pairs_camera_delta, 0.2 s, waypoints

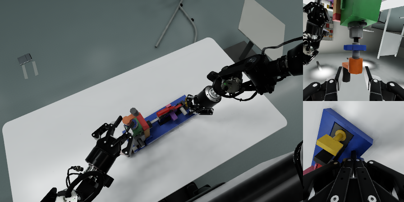R 171 49 880, -35 47 81, 85 52 8, 0. L -83 69 652, 49 -76 43, -87 -36 34, 45. Camera 847, 0 -45 -89

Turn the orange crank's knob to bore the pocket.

R: position x=+0 y=+0 z=+0 rotation rx=-0.1 ry=+0.0 rz=-0.1 | L: position x=+3 y=-4 z=-19 rotation rx=+1.5 ry=-0.5 rz=-4.2 grip=+1
